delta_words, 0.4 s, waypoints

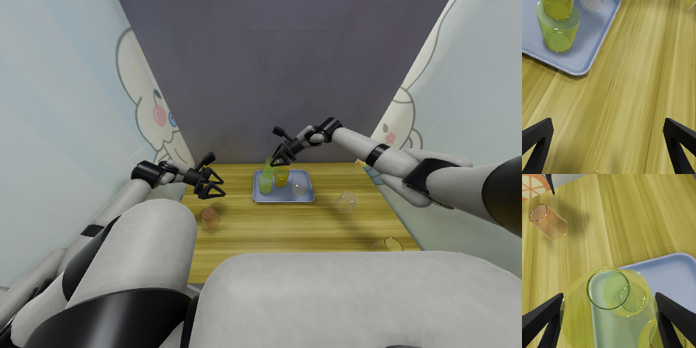R 44 432 496, -78 62 -8, 15 30 94, 71. L -162 456 373, 79 61 4, 30 -32 -90, 89. Base. Camera 626, -2 72 70, 100 2 0

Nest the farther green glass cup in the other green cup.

R left 27 down 14 near 9 tipaway 10 ccw 11 tipright 18 close 40 L left 59 down 30 near 51 tipaway 9 cw 8 tipleft 22 open 1 B500500500
